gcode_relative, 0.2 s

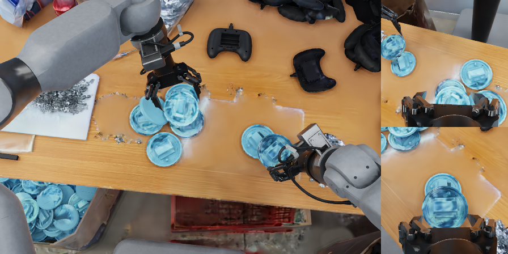R 412 -224 49, 28 29 -91, 72 -70 0, 85. L 497 28 115, -30 -30 -90, -36 91 -19, 87. Camera 113 -35 1142, 31 3 -95, 11 -99 0

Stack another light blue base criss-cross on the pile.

T1 G91 G1 X0.4 Y0.3 Z0.3 A0.1 B0.0 C0.0 S78.5
T2 G91 G1 X18.6 Y5.1 Z-6.7 A3.8 B-5.4 C-3.4 S87.8
